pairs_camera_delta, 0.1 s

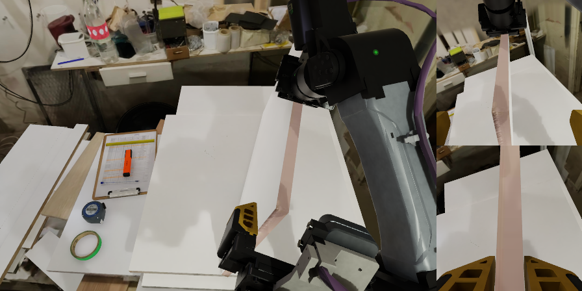R 153 -112 524, 10 -12 99, 95 30 -6, 18. L 86 94 318, 24 -63 74, 94 35 -2, 92. Camera 712, -1 -65 -76

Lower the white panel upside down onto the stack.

R: position x=+0 y=-7 z=-4 rotation rx=+2.1 ry=-0.4 rz=+1.6 grip=-18 | L: position x=+0 y=+0 z=+0 grip=+1
